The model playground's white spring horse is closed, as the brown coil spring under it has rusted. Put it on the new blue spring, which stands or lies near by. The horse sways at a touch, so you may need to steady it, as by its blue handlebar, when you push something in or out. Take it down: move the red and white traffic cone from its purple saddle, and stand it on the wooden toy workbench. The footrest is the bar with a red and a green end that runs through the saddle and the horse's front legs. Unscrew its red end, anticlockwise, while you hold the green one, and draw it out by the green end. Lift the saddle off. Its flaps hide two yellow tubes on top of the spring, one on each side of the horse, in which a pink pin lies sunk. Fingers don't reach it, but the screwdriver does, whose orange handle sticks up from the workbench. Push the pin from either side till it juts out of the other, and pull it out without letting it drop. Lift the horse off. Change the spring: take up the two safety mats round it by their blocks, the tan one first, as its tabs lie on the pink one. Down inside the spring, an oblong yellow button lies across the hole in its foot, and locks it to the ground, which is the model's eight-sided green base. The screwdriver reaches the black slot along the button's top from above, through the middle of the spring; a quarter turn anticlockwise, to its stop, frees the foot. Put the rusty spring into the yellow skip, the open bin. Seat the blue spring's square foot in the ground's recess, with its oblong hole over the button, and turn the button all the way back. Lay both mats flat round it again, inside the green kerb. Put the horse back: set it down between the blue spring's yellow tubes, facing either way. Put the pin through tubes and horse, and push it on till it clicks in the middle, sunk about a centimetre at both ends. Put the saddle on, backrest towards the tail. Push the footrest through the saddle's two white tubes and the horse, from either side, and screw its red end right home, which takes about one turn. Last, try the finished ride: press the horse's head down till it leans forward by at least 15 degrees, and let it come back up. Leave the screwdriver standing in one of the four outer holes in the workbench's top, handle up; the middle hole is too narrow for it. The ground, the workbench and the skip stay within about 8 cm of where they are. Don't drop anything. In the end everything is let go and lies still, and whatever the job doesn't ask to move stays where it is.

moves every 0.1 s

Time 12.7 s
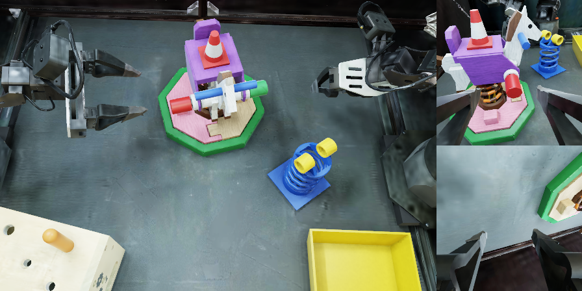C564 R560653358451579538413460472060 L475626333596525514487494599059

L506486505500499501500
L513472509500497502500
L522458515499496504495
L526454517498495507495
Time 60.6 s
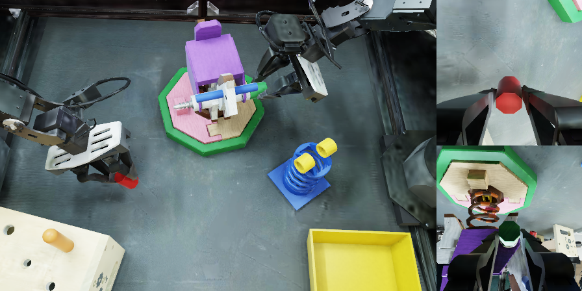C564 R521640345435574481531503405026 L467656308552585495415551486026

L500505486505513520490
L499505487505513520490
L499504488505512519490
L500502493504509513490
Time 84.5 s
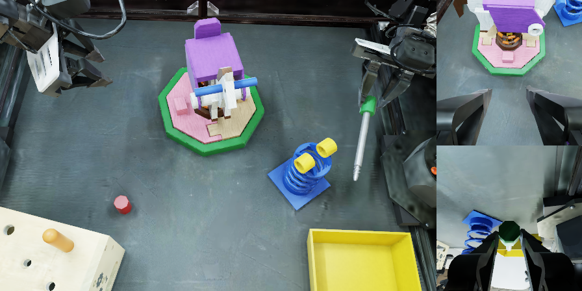C564 R579649342484581444597504478026 L461621339562576518469504595035

R483513491492477497490 L500503498
R483513491493477497490 L500503498
R483513491494478498490 L500504498
R484511492496480499490 L500504498
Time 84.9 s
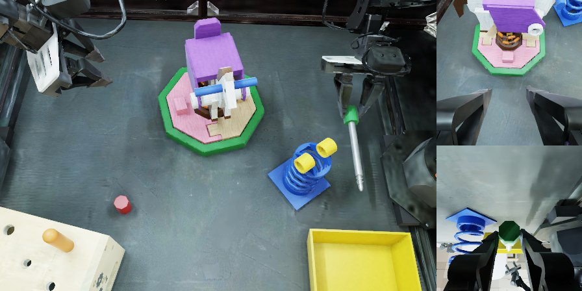C564 R572656339505574433600498506026 L461621339562576518469504595035

R487509493497484499490 L500503498
R493504496499489500490 L500504498
R495503496499491500490 L500504498
R495502497499492501490 L499504498
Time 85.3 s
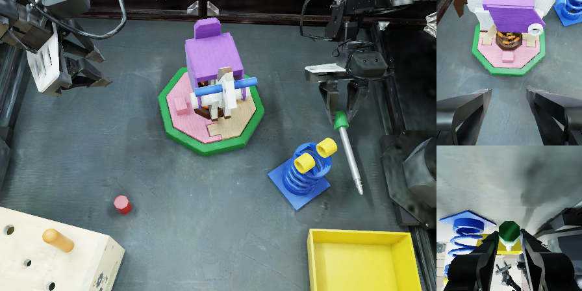C564 R568659338514573433599497517026 L461621339562576518469504595035

R495501496499491500490 L500503498
R496501496499492500490 L500503498
R496500496499492500490 L500504498
R496500497499492501490 L500504498
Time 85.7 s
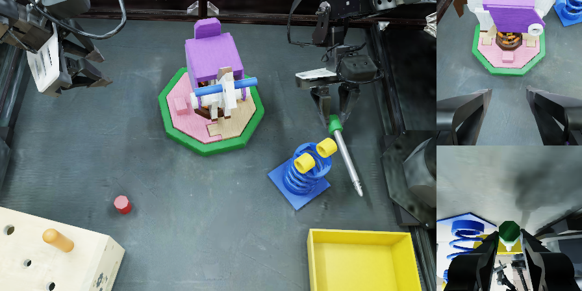C564 R566661338520571432597497525026 L461621339562576518469504595035

R496500497499492501490 L500504498
R498499498500494501490 L500504498
R500497498500496501490 L500504498
R502495499 L500503498
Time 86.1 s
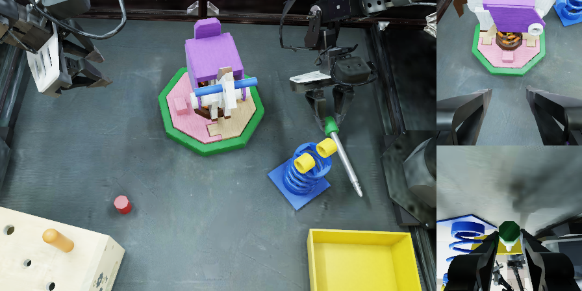C564 R564662337523570433596496529026 L461621339562576518469504595035

R502495499 L500503498
R502495498 L500501498
R502495499
R502494499
R502494499
R502494499
R502495499
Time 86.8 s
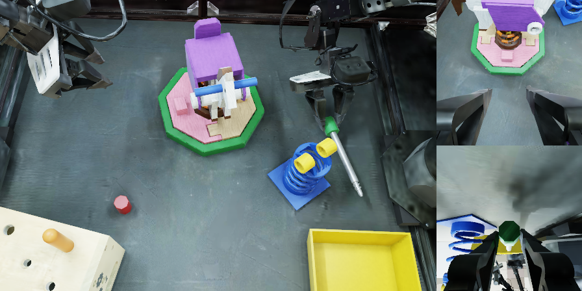C564 R565662337524570432595497530026 L461622339562576517469504595035

R502495498
R501495499
R501495499
R502495498
R501495499
R502495499
R501495499
R501495499
R502495499
R501495499
R501495499
R501495499
R501495499
R501495499
R502495499
R502496499
R503497497
R505497495500499500490
R507498493
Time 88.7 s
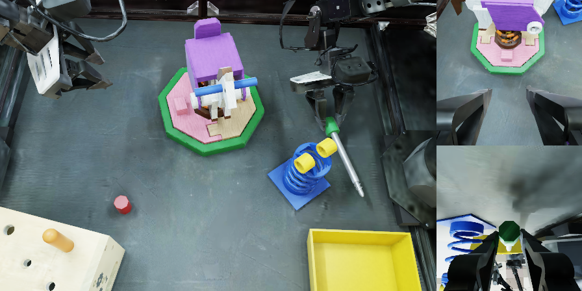C564 R565662337524570432595497530026 L461622338562577517469504595035

R507498493499499499490
R506501495
R505503496
R505503496
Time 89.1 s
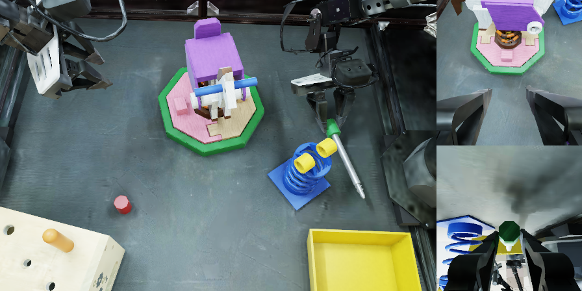C564 R565663336524569432595496530026 L461622338562577517469504595035

R504504496500498501490
R504505496
R504504496
R504504496
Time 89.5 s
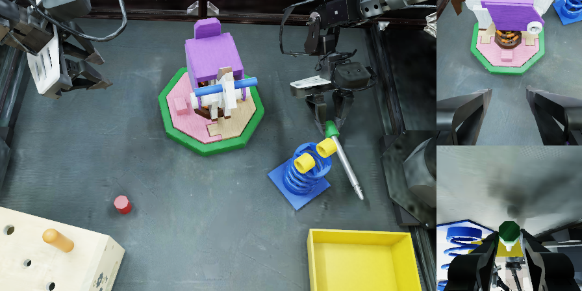C564 R566665337524570433595497531026 L461622338562577517469504595035

R505505497
R505504497
R505504497500499500490
R505505496
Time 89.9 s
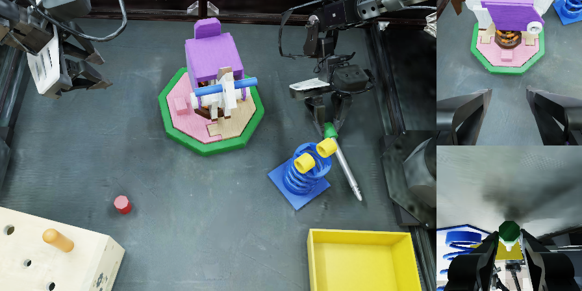C564 R566667337524570433595497531026 L461622338562577517469504595035

R505503496
R505504496500499501490
R505505496
R504503497
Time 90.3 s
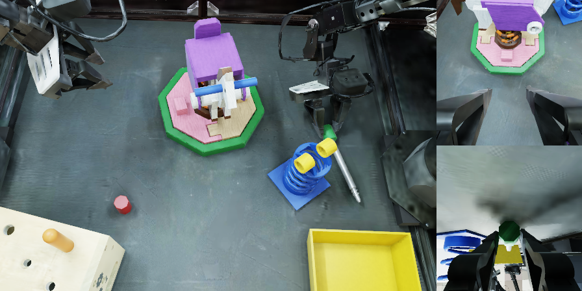C564 R566670337524571433595497531026 L461622338562577517469504595035

R505500496
R500500500
hold
R500499500
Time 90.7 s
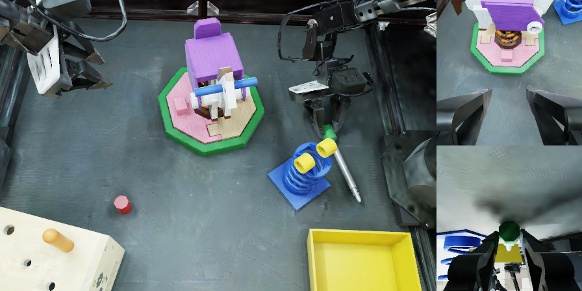C564 R566670337524570433595497531026 L461622338562577517469504595035

R501498500
R501497500
R502496500
R501497501
R501497501501500501526 L509490506500500502500
R501497501501500501526 L518479510500501504500
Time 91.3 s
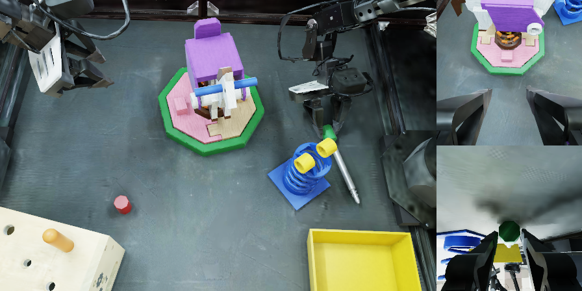C564 R566670337524570433595497531038 L462620339561578517469504595035

R501497501501500501521 L518479510500501504500
R499484510 L525476516500500506500
R497472519502501501500 L533472522499500509500
R496468522 L537473525500501510500
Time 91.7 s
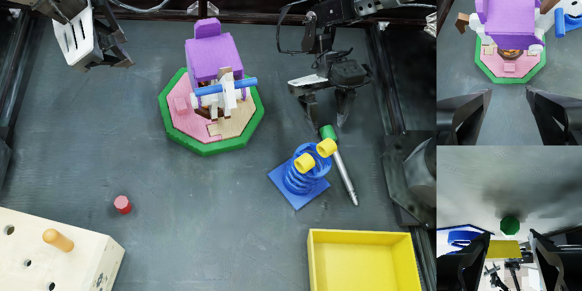C564 R565667339525569432595497532050 L470614343555582516470502595035

R496470521 L535477525500500509500
R498476516 L529482520500500507500
R499484510 L529485520500500507500
R500490505502499501500 L530487521500501507500
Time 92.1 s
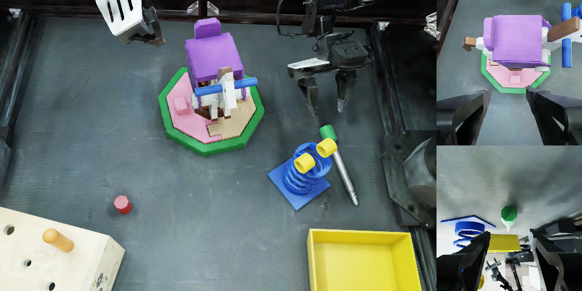C564 R564660344524569432595497531050 L484609350544589514471499596035

R500493502 L525489518500500506500
R500494501 L521492517501500505500
R501494501 L518494515501500504500
R501494501 L516495514501500503500
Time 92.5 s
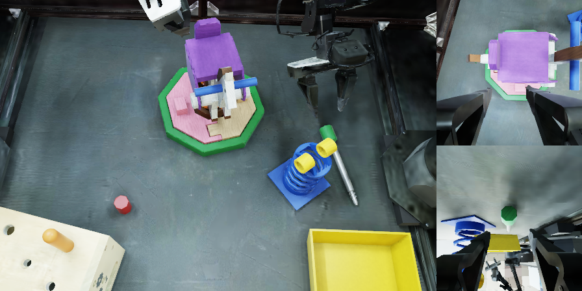C564 R564660344524570432595497531050 L492609355537592514472497596035

R501494501 L513494512501500503500
R501494501 L507493509
R501494501 L505493507
R501494501 L505494507500500500500
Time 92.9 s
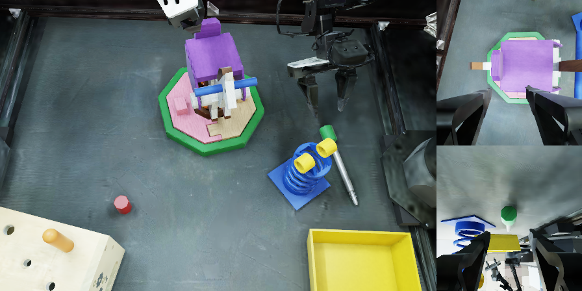C564 R564660344525570433595497531050 L496610357534593514472496596035

R501494501 L505495508
R500495500 L504494507500500500500
R501497500 L504495507501500500500
L505494506
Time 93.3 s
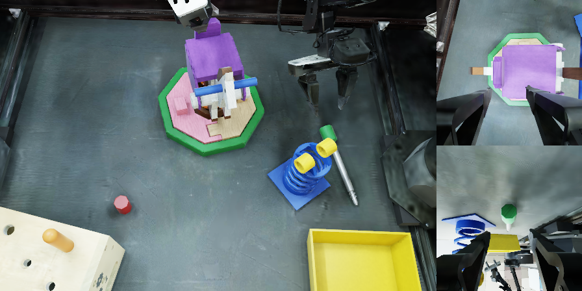C564 R564659345524571434595497531050 L498611358532594514473496596035

L503493505501500500500
L500491504
L499490503
L498490502
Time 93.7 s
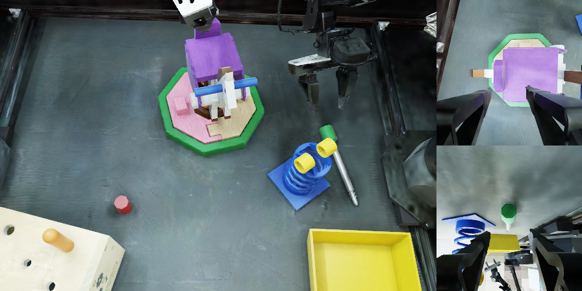C564 R564659345524571434595497532050 L499612359531594513473495596035

L498491503
L498490503
L498490503
L499490502
L498491503
L498491502
L498490503
L498490503
L498491502
L498490503
L498490503
L498490503
L498490502
L498490503
L498491502
L498491502
L498492502
L498492502
L498492501
L498492501
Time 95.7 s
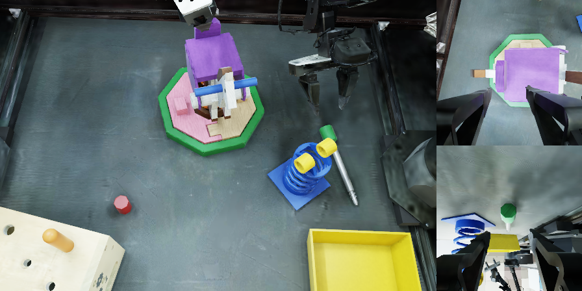C564 R564659345524571434595497532050 L499611359531594514473495596035

L499492500
L499492500
L499493500
L498493500
L498493500
L496503503499500498500
L493513505
L493513505
L496514503
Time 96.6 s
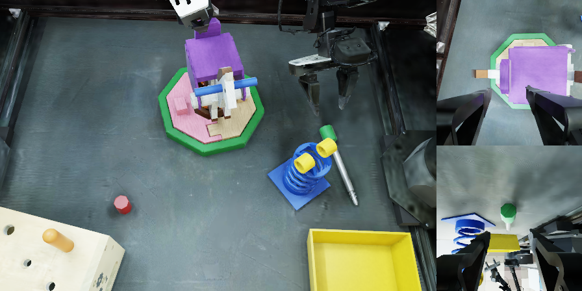C564 R564659345524571434595497532050 L498615361533594513473496596035

L499513501499500500500
L500513501
L500514502
L501514501
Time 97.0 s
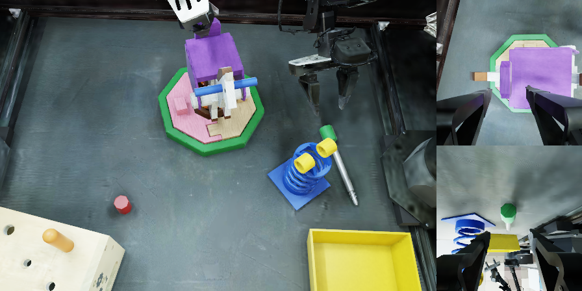C564 R564659345524571434595497532050 L499617362534593513473496596035

L501515501
L501515501
L500514501
L499511500
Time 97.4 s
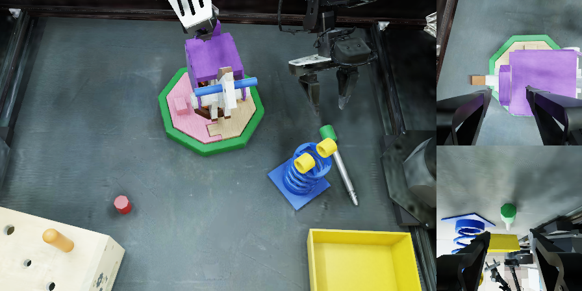C564 R564659345524571434595497532050 L500621362534593513473496596035

L498507499
L500505500
L502503501499500500500
L502502501
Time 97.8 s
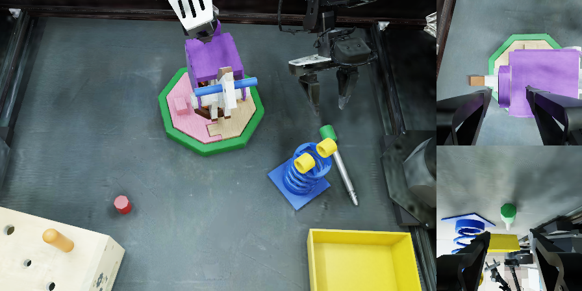C564 R564659345524571434595497532050 L500622363533594513473497596035

L502500501
hold
hold
hold
R493496501500507501500 L501500500500500500464
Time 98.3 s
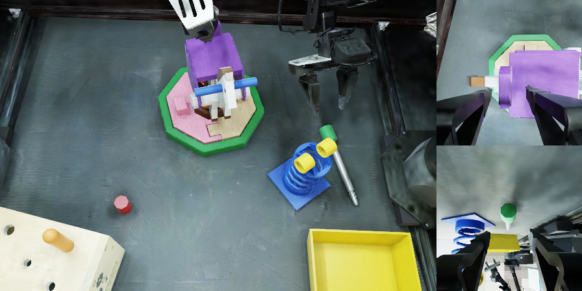C564 R564658345524571433595497531050 L500622363533593513473497596029

R486492502500513501500 L501500500500500500464
R480487504500519501500 L501491498500500500478
R476485507501521502500 L502483494499501500488
R473483508501522503500 L502477494499501500489
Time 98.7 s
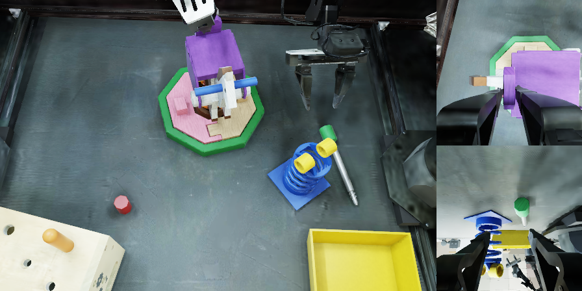C564 R559656345511570430599497513050 L500619363533593513473497596012

R473483508501523503500 L502476495500501501489
R472483508502523503500 L500471500500500501490
R472483509502523503500 L498465505
R473483508502523503500 L493462507
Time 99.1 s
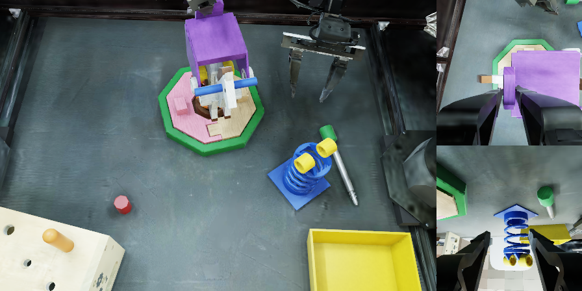C564 R548650347488571431598499482050 L500608363533594512473497596012

R474483507501523502500 L488462510
R477485505500520502500 L477473517499499499490
R480487505500517502500 L468484520
R482489505501516502500 L462489521
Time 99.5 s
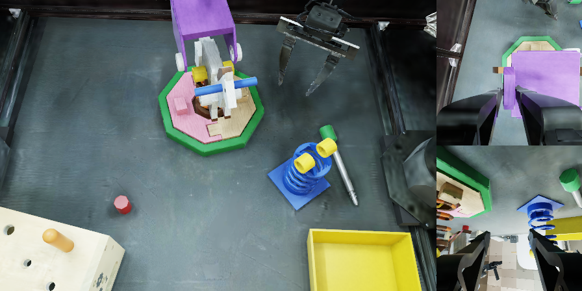C564 R541645350472572436592500460050 L493600369533594512473497596012

R483489504501516502500 L461497520498499499490
R483489504500516502500 L462507518
R483489504500515502500 L463514517
R487492503500510501500 L474510510
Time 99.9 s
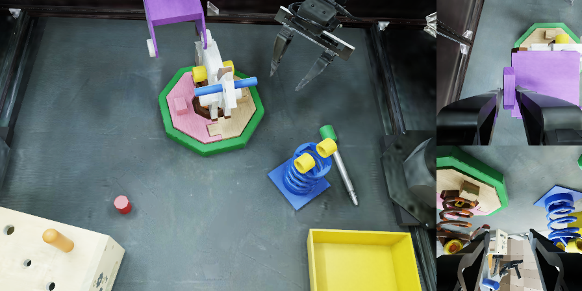C564 R536642351460572443583501444050 L481603377533594511472499596012

R487492502500510501500 L476513509499500499490
R485491501500512501500 L474518509
R482490502501514502500 L470523513498501499490
R486492501501510502500 L476517511
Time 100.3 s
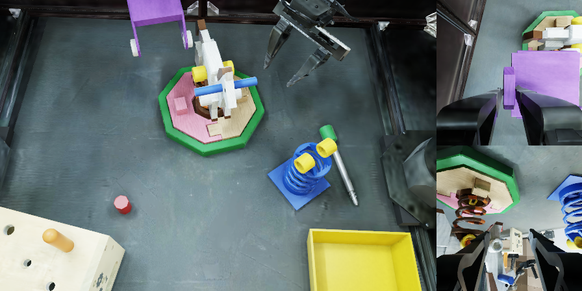C564 R532640353452572449574502433050 L473609382533594510473499596012

R486492501500510501500 L477519510
R485491501500511501500 L477522508
R483489502500513502500 L474527510498500500490
R486491501501510502500 L479520509
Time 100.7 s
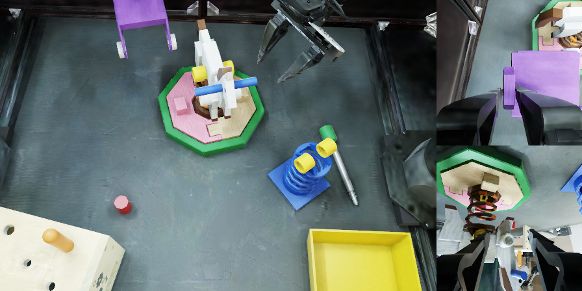C564 R527637354446572456565503424050 L466616387533594509474500596012

R486492501500510501500 L480523508
R485491501500512501500 L480527507
R482489502500514502500 L477533508498500499490
R486491502501510502500 L482524506
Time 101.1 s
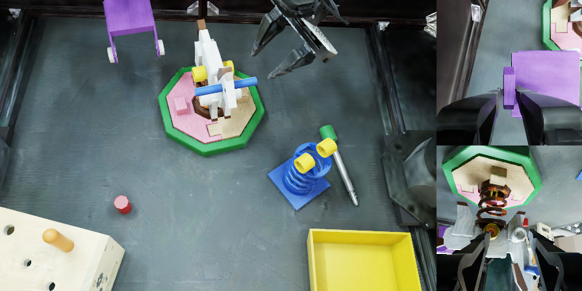C564 R523635355440572464553503416050 L459625391533594508474501597012

R487492502501509502500 L484524505
R487492502500510501500 L486526502
R486492501500510501500 L486528502
R488493500500509502500 L487526503
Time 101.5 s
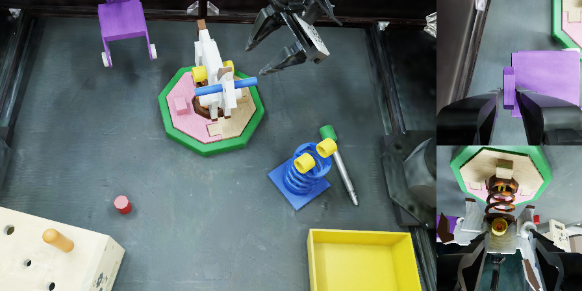C564 R520633356436571472544503410050 L455632394534594509474500597012

R491494501501506502500 L491519500
R492495501500505501500 L493517499
R493495500500504501500 L494518498497499500490
R493495500500504501500 L494517499497499500490
